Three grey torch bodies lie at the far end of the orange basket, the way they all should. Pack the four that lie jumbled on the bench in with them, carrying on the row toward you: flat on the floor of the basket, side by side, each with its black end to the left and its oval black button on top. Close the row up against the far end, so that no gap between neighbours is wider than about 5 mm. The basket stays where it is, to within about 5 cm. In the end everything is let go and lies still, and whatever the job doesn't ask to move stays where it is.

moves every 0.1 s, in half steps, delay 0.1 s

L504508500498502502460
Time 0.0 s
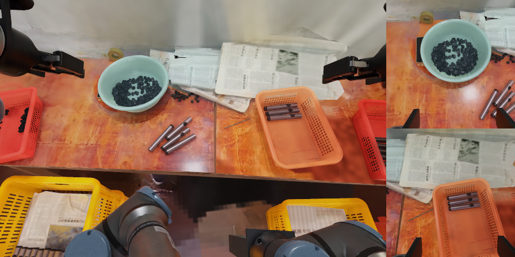C563 R580584323503588547600500494088 L426584331502588547600501494088

L506516499498504502460
L523552497489512505460
L539588494483520510490
L559632491474530513460
L574666486468538516471
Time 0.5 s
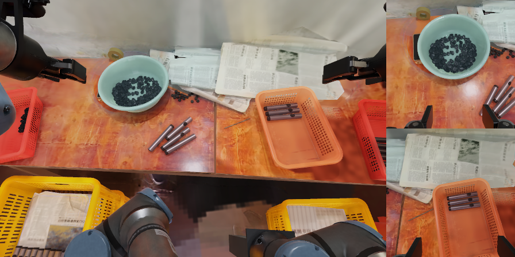C563 R580584323503588547600500494088 L428589330502590543599503490054

L584688485464542518485
L591702482460546518485
L593708482460548516500
L595712481458550513500
L595710481458552511500
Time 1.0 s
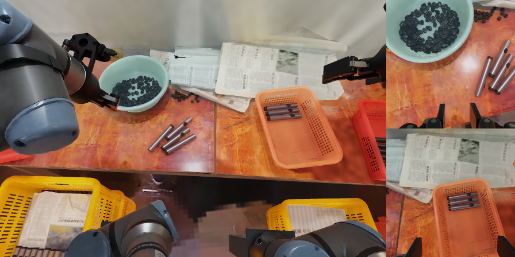C563 R580584323503588547600500494088 L440617328501597525594507468033

L595710481459552509500
L585686481463546508500
L574662482467540506500
L554616486477528503500
L535576490484520502500
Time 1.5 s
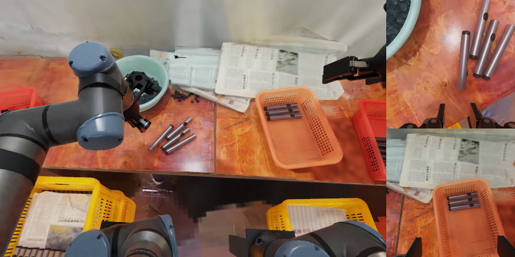C563 R580584323503588547600500494088 L453646326501600505583502445033

L521544494492512501500
L510524497496506500500
L504512498
L502506500
hold
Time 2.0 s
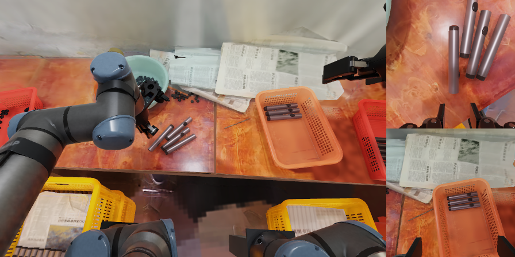C563 R580584323503588547600500494088 L457653325500600500580500439033

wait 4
L500506500
L500514498
L498548498
L496580496
L494618495
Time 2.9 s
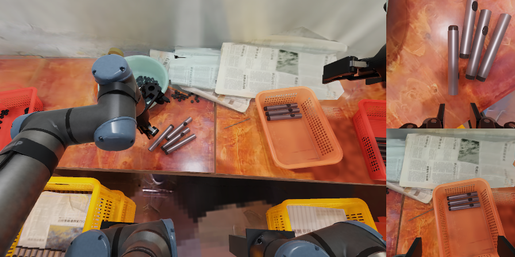C563 R580584323503588547600500494088 L457657325501600500579500439033

L493646493
L493648493
L495644493
L496618496
L496596496
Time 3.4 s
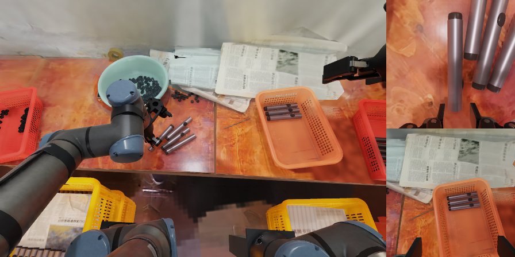C563 R580584323503588547600500494088 L456675325501600500579500439033

L498566498
L498542498
L498524500
L498512500
L498506500500500502468
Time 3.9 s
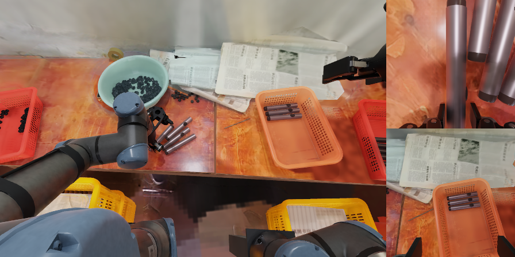C563 R580584323503588547600500494088 L456685324501600500579500439033

L498502500500500502468
L500500500500500502468
L500498500
L500498500500500500478
L500498500500500500478
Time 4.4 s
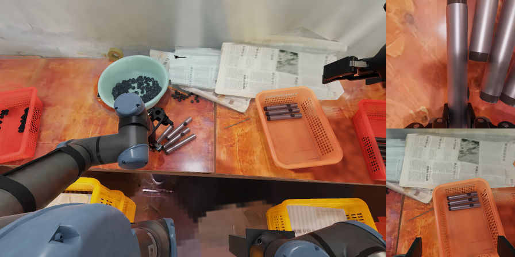C563 R580584323503588547600500494088 L456686324500600500579500439023

L500498500500500500478
hold
hold
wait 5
R496504502500494498460 L500488500
R492506503498488496460 L500478500
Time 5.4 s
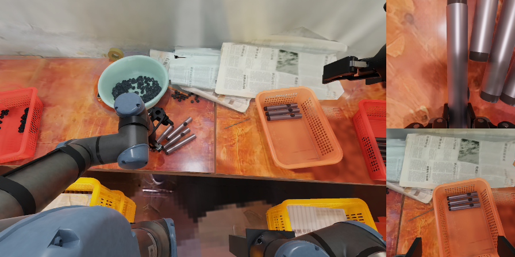C563 R580584323503588547600500494088 L456685324500600500579500439023

R473522511498456484460 L500436500
R454536517497428473490 L502398500
R431554526498392462461 L518376502493502495490
R414568532499364452478 L534364504487504488490
R403578537504344446493 L578372509471508475490
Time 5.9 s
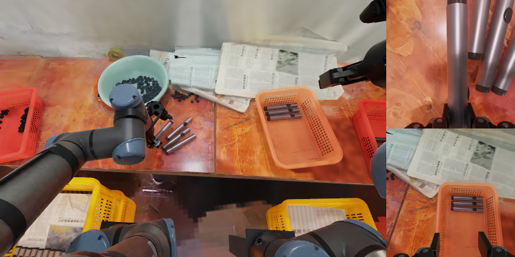C563 R576588325499589546597490521049 L456675325500600500579500439023

R397584541507334442494 L617382513458512463490
R393588542513328443500 L655390518443516449490
R391588542516326443500 L683396521434518440490
R389590542522324444500 L699398523431518434490
R389590542526322445500 L708398526429518432490
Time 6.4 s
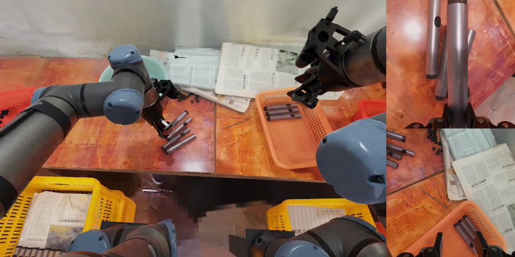C563 R561600331486589543543466584042 L474658327519595477572470437023

R395584538530332449500 L710396526430518428490
R401580537531342453500 L712396528430516426490
R422562527526376465500 L710396530430514426490
R441546520521410474500 L708398530432512426490
R464528512514444485500 L678412528441510435490
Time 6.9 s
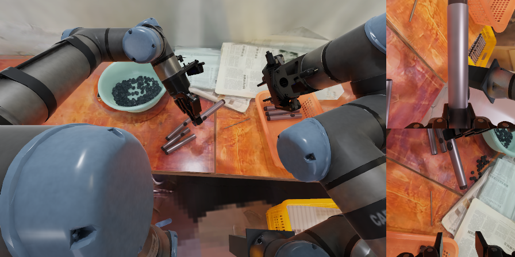C563 R546612337474588539461454580042 L505642331547567443546426451023

R479516506509468493500 L652426525452506444490
R490508503504484496500 L605450518466504462490
R494504501502492498500 L567470512479502475490
R496502502 L538484506487500486490
L520494504493500493490
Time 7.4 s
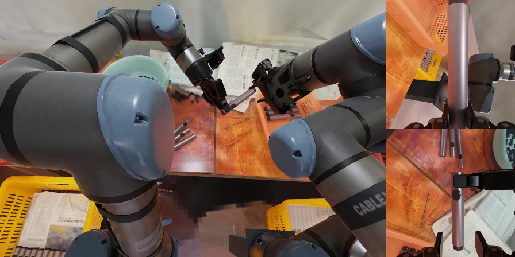C563 R543615338471588538445452569042 L527632334559537428522407469023

L510498501
L504500500
hold
hold
hold
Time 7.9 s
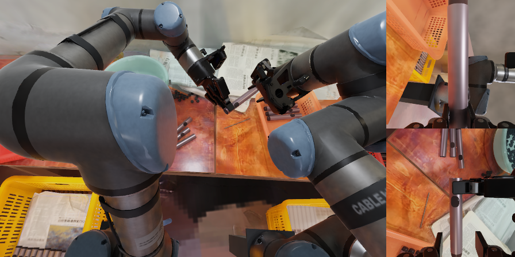C563 R543615338471588538444452568042 L528631334559535428520406471023

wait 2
R500506500502500502500 L500500500498498500490
R500512500504500504500 L500500498496498498490
R493534505509498509500 L502500496491492493490
R487552511514498516500 L505498494485488488490
R477572522515496514500 L505500494485490488490
R470584531513498512500 L505500494487492490490
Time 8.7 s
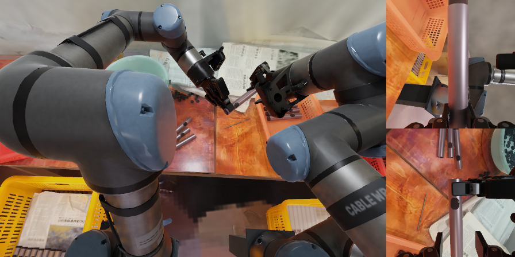C563 R541619339467585541446447566042 L528631334563530428518405476023

R470584535509498509500 L502500496493494493490
R470578537506498505500 L502500498494496495490
R475560527
R482542520
R489524511500500500460
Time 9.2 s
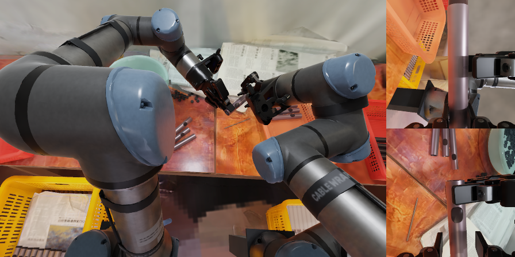C563 R537630343464582544448443564042 L529631333565526429516403480023

R493514505500500500460
R498506502500500500460
hold
R500502500500500500465
R500500500500500500477
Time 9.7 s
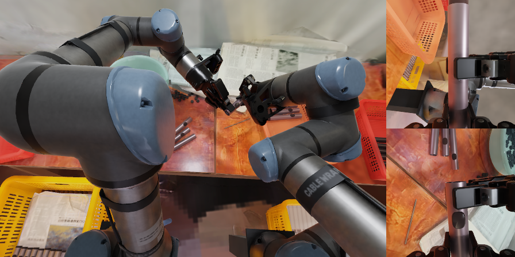C563 R536632344464582544448443563024 L529631333566525429516403480023

R500500500500500500477
R500500500500500500477
L500500500502500500522
L500500500502500500522
L491496509502500500522
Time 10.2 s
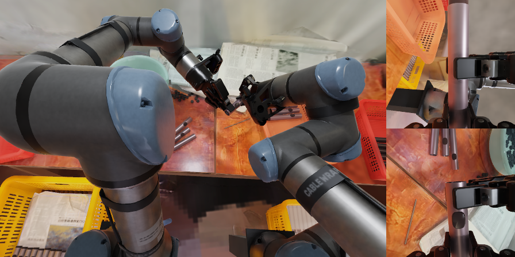C563 R536632344464582544448443563023 L529631333566525429516403480023

L482492520502500500522
L454480549
L429470576500500500490
R506500501500496496490 L421476578504500504488
R510502501503490492490 L420486569509500509488
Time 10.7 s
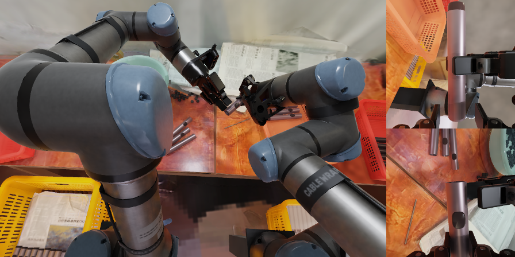C563 R536632344464582544448443563023 L523629339565526429516404479045

R536504502507464475490 L418512545523500525488
R558506505511442459490 L417534525536498538500
R588510506515410441490 L410556510551498550500
R610512506516384427490 L405570499561498561500
R624514506515366421490 L400578495567496566500
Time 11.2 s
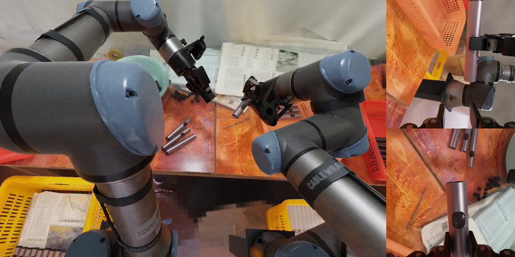C563 R543633345468586540427451547023 L512632344560545434529410466033

R634514507513352419490 L396582494571496568500
R642514508511342421490 L394582494573494571500
R650516507507332420490 L394582494574494571500
R656516508501322424490 L394582494574494571500
R662516508496312425490 L394582494576496571500
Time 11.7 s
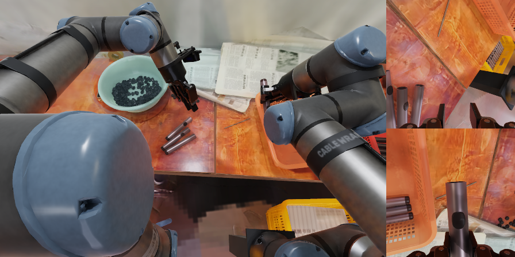C563 R559635346479594528402482487023 L496645343537583458557444440033

R668522507490304428490 L400576495571496566500
R674526508484294432490 L406570493567496562500
R674556508479292437490 L426552494553496546500
R676586506472290443490 L446538496540496535500
R656618506471314452490 L466522496526498521500
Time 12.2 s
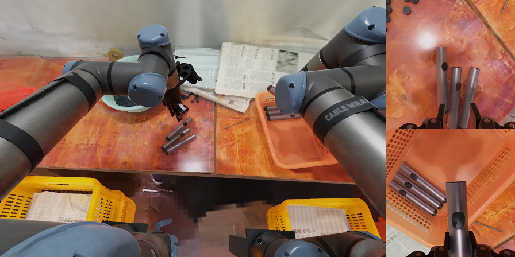C563 R577638347492599515435506424023 L482656343507599492569489429033

R636644503472338461490 L480512496515498512500
R606636502475372471490 L490506497507500507500
R578618501482408482490 L496504498
R548584499487442488490
R526550499493470495490
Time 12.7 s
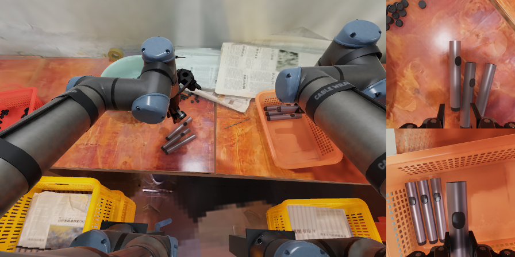C563 R594653347504600502499502400024 L478658342500600500570500429033

R514526500496486498490
R508512499498494500490
R504506498
R502504500
R502502500
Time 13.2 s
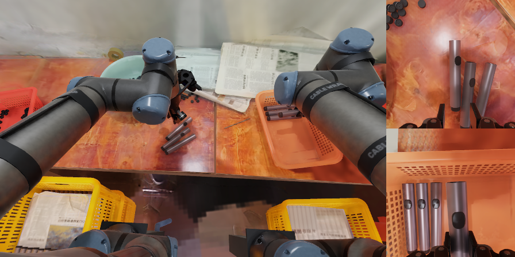C563 R596658347505600500509500400023 L478658342499600500570501429033

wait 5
R498506500 L504504504
R498512500 L507508509
R498544500500504500490 L527528529
R496574496 L547548548
R496606496500506500490 L567574566500498498500
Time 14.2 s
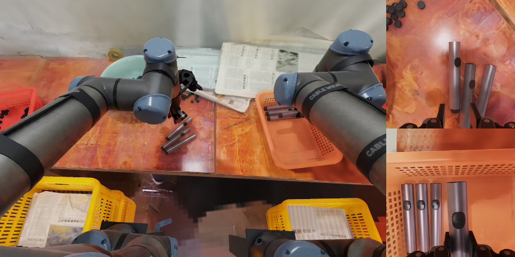C563 R596660347505600500508500400023 L480659343499600500570500429033

R496626496500506500490 L582592580
R496624496500506500490 L576602573
R496614496 L567606564
R496590496 L545602543
R496566496 L529596527
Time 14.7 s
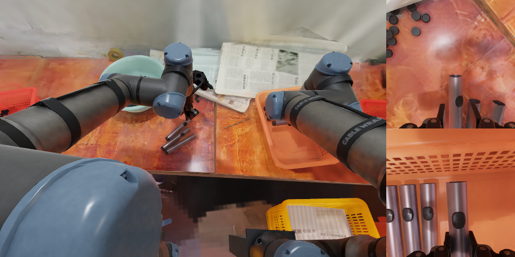C563 R596678347505600500505500400023 L491674354500600500571500429033

R498544502 L517582514
R497526508 L509570507
R496514520 L504552500
R495508530 L502534500
R497502530 L500522498
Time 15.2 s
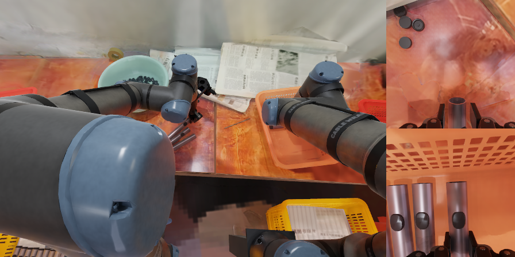C563 R596683347505600500505500400023 L493683356500600500571500429033

R497502524 L500512498
R496500514 L500506498500500500468
R497500508 L500504498500500500468
R498500496 L500502498500500500468
R500500486 L500500500
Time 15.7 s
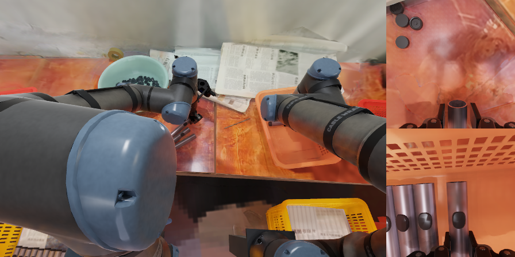C563 R596684351505600500505500400023 L493685356500600500571500429028

R500500486 L500498500500500500478
R500500486 L500498500498500502478
R499498490500500500514 L500498500498500502478
R501498494500500500506
R500498496500500500506
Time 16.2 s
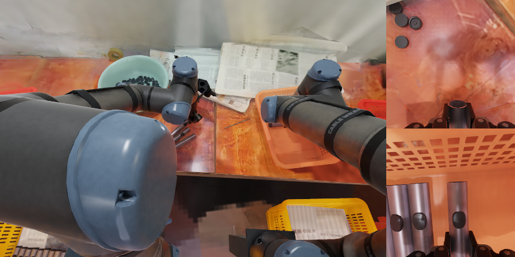C563 R596684349505600500505500400023 L493685356500600500571500429023

R500500498500500500506
R500500498500500500506
R500500498500500500495
hold
hold
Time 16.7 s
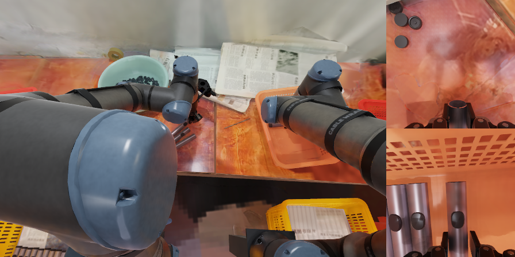C563 R596684349505600500505500400029 L493685356500600499571500429023

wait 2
R500490502 L500490500
R500480502 L500478500
R500434502 L500436500
R500392502 L502396500
R494344499500504502513 L518374498503488494490
R486312496502510502513 L535364496503478490490
R453310487502536504513 L581374493501450476490
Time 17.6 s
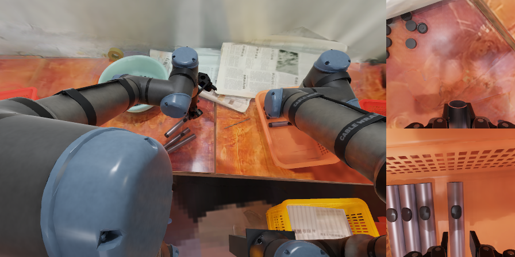C563 R595670349505600500504500400029 L494673356501600500572500431022

R420318479501560506513 L622386490500424466490
R375346468501594510508 L660396488493400455490
R340372460501620512500 L689402485488384446490
R314390453498638514500 L693408486482382444490
R300402449496650516500 L693414486476384443490
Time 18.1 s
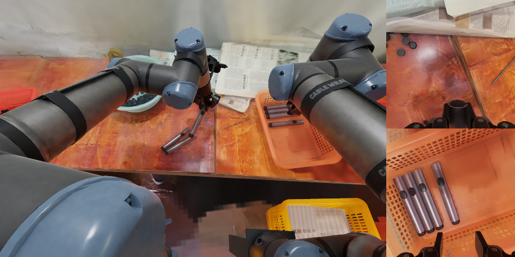C563 R582647346501600500469500405042 L512659355518598502592484464022

R293408446492656515500 L656430488479408453490
R285410443490662517500 L620446489482430464490
R299418447488652515500 L577464493487456476490
R312424451486642515500 L545478495491474487490
R352438459489612511500 L522488499495488493490
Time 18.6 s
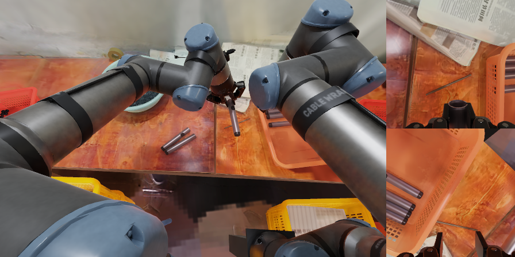C563 R556636339494600499416494445042 L533649353538592506592462509022

R391454469491584509500 L510494499498494498490
R430470480493554505500 L506498501
R461482490496530504500
R480490496498514502500
R490494497500506500500
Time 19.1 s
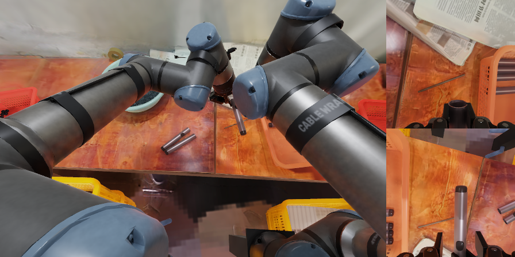C563 R541629335489599498402489484042 L535648353539592506591460514023

R494498499
hold
hold
hold
hold
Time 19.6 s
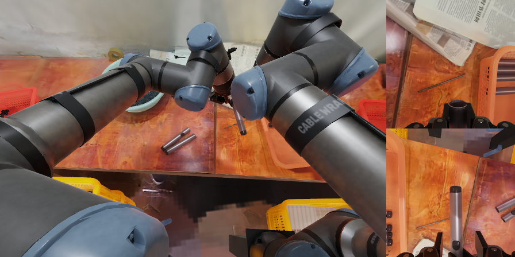C563 R539629335489599499402489486042 L536648353539592506591460513023

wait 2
R500510500
R500518498
R494548497
R490576497
R488598497
R486612496
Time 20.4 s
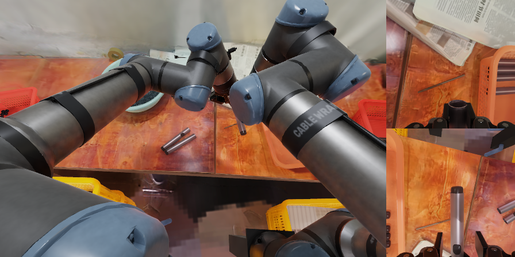C563 R539633335489599499402489485042 L536648353539592506591460513023

R488598497
R490582497
R492556497
R496534498
R496520498498500500460
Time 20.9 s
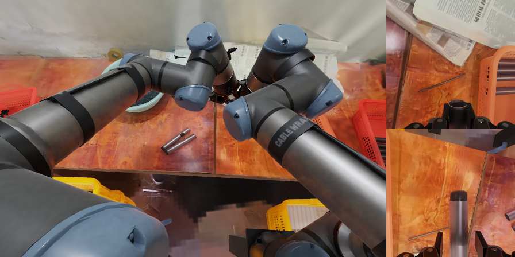C563 R538647334489599499402489485042 L536648353539592506591460513023

R498510498498500500460
R498506500498500500460
hold
R498502500500500502466
R500500500500500502478
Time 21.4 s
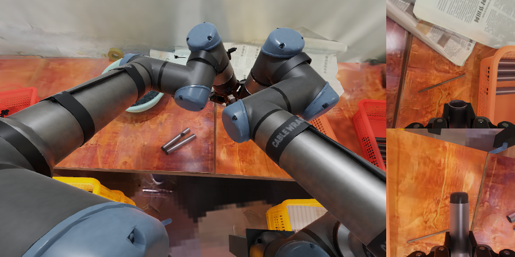C563 R537649334489599498402489485023 L535648353539592506591461514023

R500500500500500502478
R500500500500500500478
hold
hold
hold
L500498500500500498522
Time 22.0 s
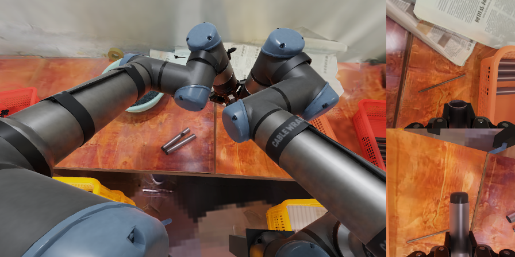C563 R537649334489599498402489485023 L535648353539592506591461514022

L500498500500500498522
L494486499500500498522
L490474497500500500522
L472436495
L457402493500500500490
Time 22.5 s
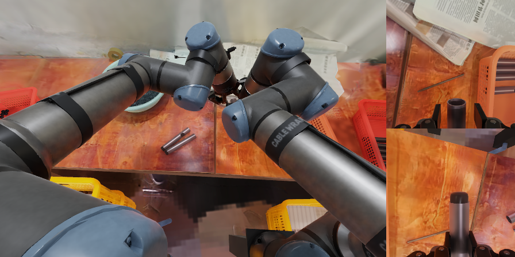C563 R537649334489599498402489485023 L535646353540592506591460514044

R508496501500508500490 L443404487504508504488
R516494502498514500490 L434420482505516507488
R556486504496546496490 L410468462512540517488
R594476509495576491490 L385510445519560526500
R639464514493616487490 L357550425522584535500
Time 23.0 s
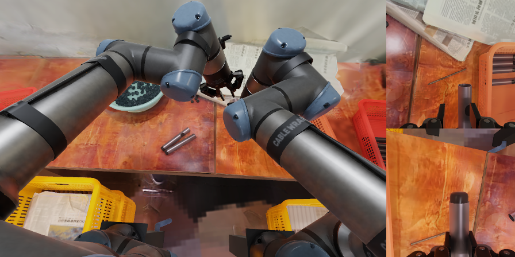C563 R540648334490599498401489493023 L527636350537593506592462506032

R673456516492644485490 L339574411524600541500
R697452516494666483490 L326588404521612545500
R714452516496678481490 L318596399519618546500
R716480516500678482490 L318596399513618546500
R714508516502676482490 L322594399509618543500
